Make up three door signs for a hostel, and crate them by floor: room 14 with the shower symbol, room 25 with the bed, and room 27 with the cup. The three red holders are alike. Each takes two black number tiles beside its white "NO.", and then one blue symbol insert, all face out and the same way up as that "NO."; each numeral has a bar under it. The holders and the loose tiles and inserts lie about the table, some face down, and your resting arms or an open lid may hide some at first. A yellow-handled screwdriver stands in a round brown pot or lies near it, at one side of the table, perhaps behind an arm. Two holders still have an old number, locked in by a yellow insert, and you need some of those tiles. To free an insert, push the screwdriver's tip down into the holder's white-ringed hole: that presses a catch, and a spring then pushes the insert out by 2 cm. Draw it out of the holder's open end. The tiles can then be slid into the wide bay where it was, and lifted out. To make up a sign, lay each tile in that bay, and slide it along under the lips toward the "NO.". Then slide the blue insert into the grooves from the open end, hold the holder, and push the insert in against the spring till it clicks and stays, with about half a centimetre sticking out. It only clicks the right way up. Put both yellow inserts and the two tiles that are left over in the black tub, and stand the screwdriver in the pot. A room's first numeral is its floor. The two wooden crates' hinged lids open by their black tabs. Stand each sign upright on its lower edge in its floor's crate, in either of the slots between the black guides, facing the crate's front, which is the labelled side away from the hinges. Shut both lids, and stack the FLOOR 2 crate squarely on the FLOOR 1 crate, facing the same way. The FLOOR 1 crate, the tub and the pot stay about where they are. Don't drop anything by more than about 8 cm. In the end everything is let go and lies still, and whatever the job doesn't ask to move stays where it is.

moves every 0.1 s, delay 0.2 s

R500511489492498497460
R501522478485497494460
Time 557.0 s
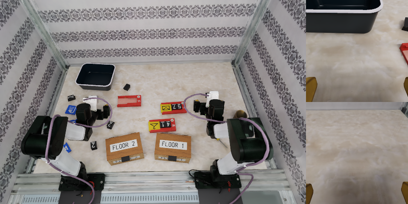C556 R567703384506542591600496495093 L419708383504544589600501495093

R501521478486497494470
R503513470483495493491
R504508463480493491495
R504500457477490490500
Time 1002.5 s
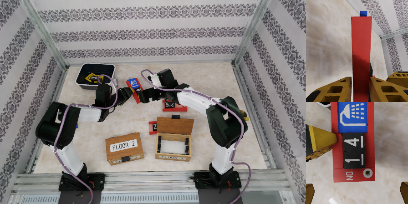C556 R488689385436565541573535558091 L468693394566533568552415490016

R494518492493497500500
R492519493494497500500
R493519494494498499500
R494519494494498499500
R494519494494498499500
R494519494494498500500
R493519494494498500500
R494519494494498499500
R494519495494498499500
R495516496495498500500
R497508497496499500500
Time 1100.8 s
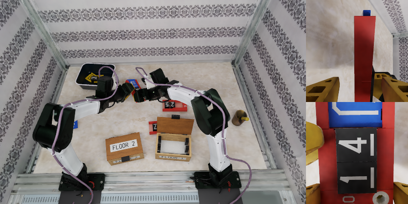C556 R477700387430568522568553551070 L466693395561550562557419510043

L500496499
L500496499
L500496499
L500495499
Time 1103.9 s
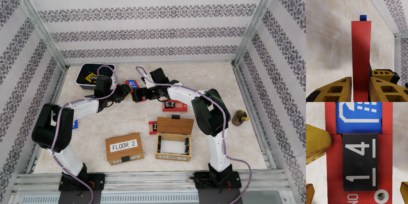C556 R477698388429566524567553552091 L466693395560551561558419510016

R517499491496499497500 L502498500
R525492488496499497500 L502498500
R530489485495499497500 L501498501
R529492482495499496500 L501498501
R523501481493498496500 L501498500
R519508483492498495500 L502498500
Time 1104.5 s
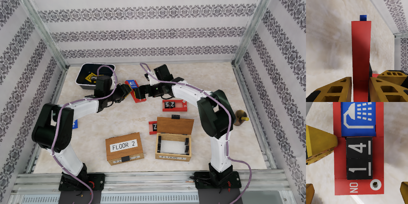C556 R483690388428565526567553552091 L466693395560551561558419510016

R517512485492498495500
R515513488492499496500
R509513489494498496500
R503514490495498497500
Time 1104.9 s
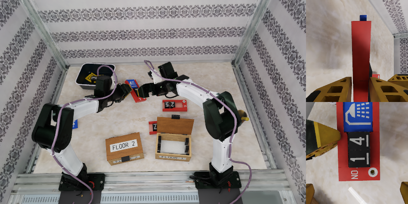C556 R486688387429566524567553552091 L466693395560551562558419509016

R499515490496498497500
R497516492496498497500
R496518493496498497500
R496518493496498497500
R496518493496498497500
R497518494496499497500
R498518494496499497500
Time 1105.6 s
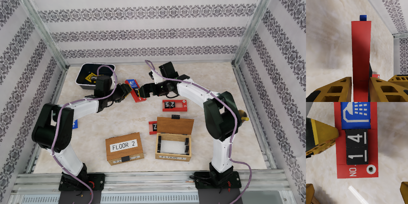C556 R487688386429567523567554551091 L466692395561550562558419509016

R499518495496499497500
R500517496496500497500
R502516497496500498500
R502513498497500498500
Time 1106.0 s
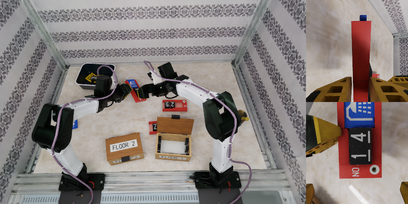C556 R485689385429567522567554552091 L466692395561550561558419509016

R502509498
R502505498
R502504498
R502503498
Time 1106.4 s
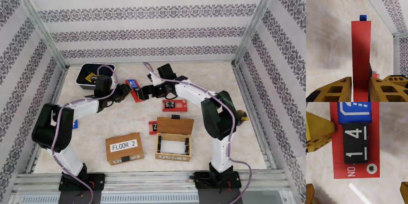C556 R485692385430568521567554551091 L466692395561550561558419509016

R501501499
R501500500
hold
hold
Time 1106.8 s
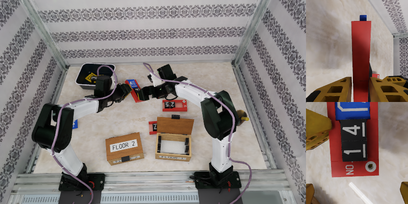C556 R486693384430569520568554550091 L466692395561550561558419509016

R494502504502500501500
R487504508503500502500
R482509509503500502500
R480509510503500502500
R481503512504501503500
R483496515505502504500
R486490516506502504500
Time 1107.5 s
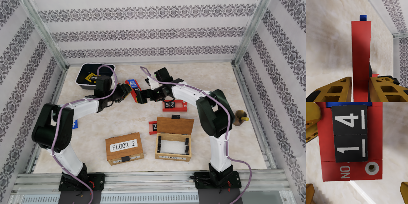C556 R483699383431571516567554550091 L466692395561550561558419509016

R487488516507502504500
R487488516506502504500
R486490516506502504500
R486492515505502503500
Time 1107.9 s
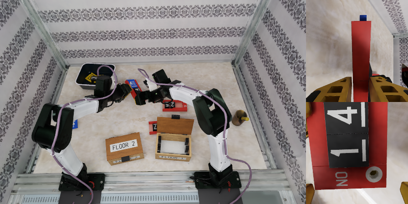C556 R481702383431571515567555550091 L466692395561550561558419509016

R487492514505502503500
R489488514506502503500
R491486514506503503500
R492484515506503504500
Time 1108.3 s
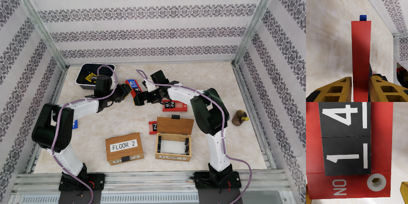C556 R479704383431571514567555551091 L466692395561550561558419509016

R492484515506503504500
R491485514506502504500
R492487512505502503500
R495492508503501502500
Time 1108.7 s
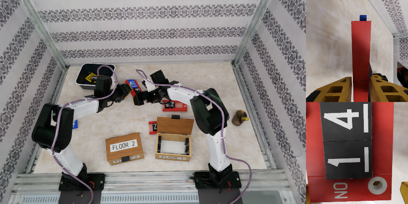C556 R478703385430570517567554551091 L466692395561550561558419509016

R498498504
hold
R501502500
hold
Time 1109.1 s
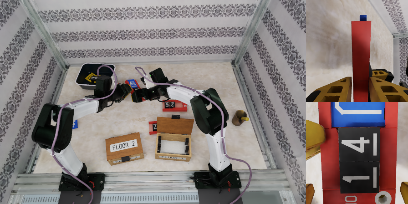C556 R476700387429568520566554552091 L466692395561550561558419509016

hold
hold
R501499499500500500469
R501500499500500500469
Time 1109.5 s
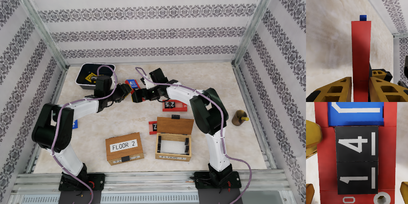C556 R476701387429568519566554552091 L466692395561550561558419509016

R501500499500500500483
R501499499500500500490
R501499499500500500490
R501500499500500500490
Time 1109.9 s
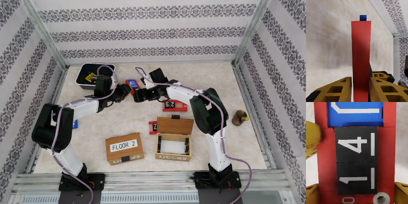C556 R476701387429568520566554552070 L466692395561550561558419509016

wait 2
L500500500500500500522
L500500500500499500522
L500501500500499500515
L499502499
L498503499
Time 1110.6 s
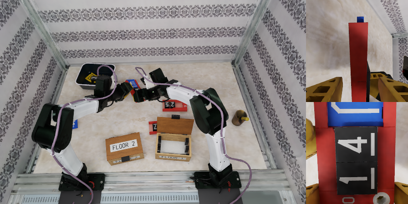C556 R476701387429568520566554552070 L466692396561549562558419508036

L498504499
L493502492497500501500
R500498500 L489501484496501501500
R500497500 L483495478496501501500
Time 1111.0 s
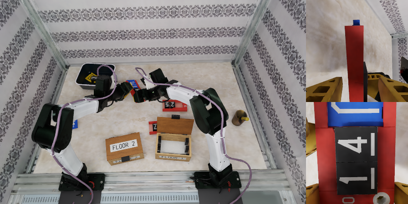C556 R477701387430568519567554552070 L466691396561549562558419508036

R500497500 L479492476496501502500
R500497500 L478494478496500502500
R499497500 L484500482495501502500
R500497500 L488504485496500502508
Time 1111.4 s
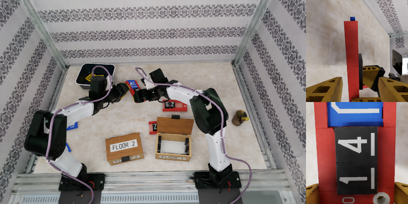C556 R477701387430568519567554551070 L461685390561548564557418507036

R500497500 L489506489497499502508
R500497500 L490505490498498502500
R500497500 L494506496498499502500
R500497500 L499509500497499502500
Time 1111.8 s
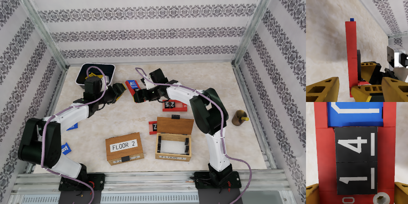C556 R477701387430568519567554551070 L458683387560547564557418507044

R499498500 L502513502497500502500
R500497500 L504514503496500502500
R500497500 L504516505496500502500
R500497500 L504516506496500502500
R499498500 L504514506497500502500
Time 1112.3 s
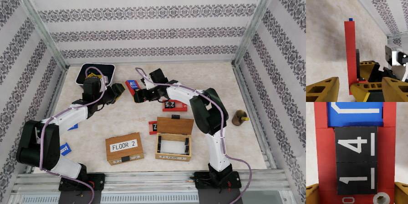C556 R477701387430568519567554551070 L458683386560547565557418506044

R499497501 L503510505
R499497501 L503508505
R499497501 L503508505
R500498500 L503508505
